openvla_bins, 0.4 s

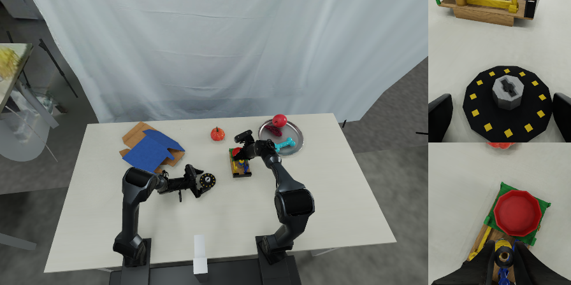R 139 50 1056, -23 15 96, 89 -37 27, 17. L -49 190 1126, 80 -1 60, 39 76 -51, 90. Camera 1054, 3 -56 -83

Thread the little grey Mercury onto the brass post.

128 131 132 125 128 127 29 128 128 128 128 128 128 230
